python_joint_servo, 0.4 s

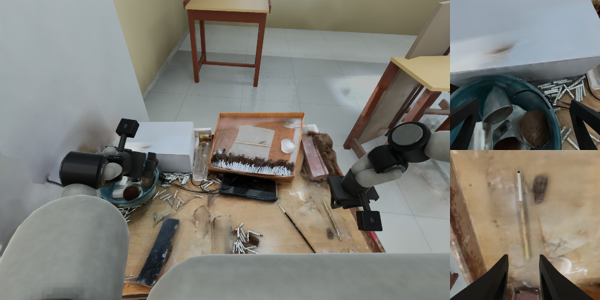R joints -47 70 -69 -107 -65 -45 -41, 367 -259 70, 2 0 -100, 1 100 0, 29. L joints 21 31 23 -142 16 70 -24, 485 294 120, 68 -15 -72, -21 -98 0, 88. Torso joints 708. Base. Camera 63 62 612, 69 -2 -73, -1 -100 1
right.servo_j([-0.828, 1.221, -1.201, -1.873, -1.135, -0.794, -0.718])
right.gripper.move(0.029)
left.servo_j([0.371, 0.532, 0.393, -2.477, 0.285, 1.230, -0.418])
left.gripper.move(0.088)
torso.move(0.708)
base.move(0.000, 0.000, 0.000)

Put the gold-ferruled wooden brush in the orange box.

right.servo_j([-0.786, 1.185, -1.201, -1.845, -1.255, -0.833, -0.649])
right.gripper.move(0.031)
left.gripper.move(0.090)
